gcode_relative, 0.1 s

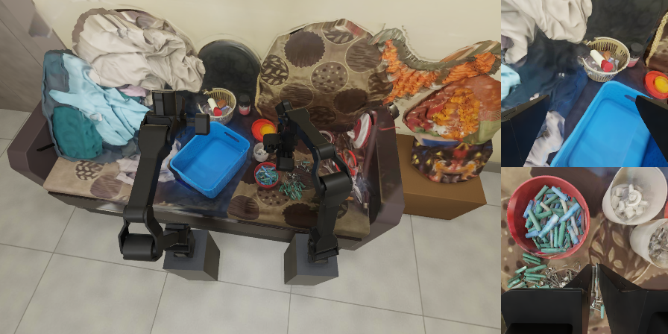R 341 -102 86, 2 13 -99, 100 -2 2, 5. L 354 226 281, 75 0 -66, -2 -100 -2, 86. Camera -174 -15 966, 47 3 -88, 4 -100 -1

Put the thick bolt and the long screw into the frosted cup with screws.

T1 G91 G1 X19.8 Y5.3 Z-1.0 A-1.0 B-0.5 C-3.5 S0.0
